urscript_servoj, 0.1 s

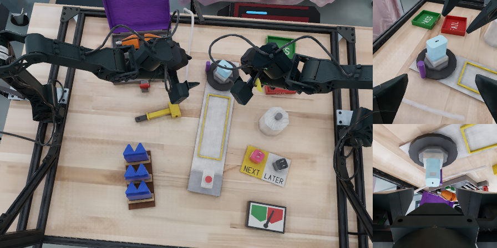R joints -17 84 47 -9 13 12, 145 -98 117, 40 59 -70, -83 55 -1, 65. L joints 16 92 46 11 -4 -3, 132 39 117, 29 -77 -57, -94 -35 0, 79. Camera -258 27 964, 26 2 -97, 8 -100 0
servoj([-0.2890, 1.4603, 0.8160, -0.1560, 0.2219, 0.2055]) # right
rq_move(49) # right
servoj([0.2816, 1.6088, 0.8067, 0.1884, -0.0654, -0.0460]) # left
rq_move(1) # left

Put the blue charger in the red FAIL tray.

servoj([-0.3142, 1.5957, 0.8246, 0.0115, 0.2285, 0.2018]) # right
rq_move(45) # right
rq_move(0) # left
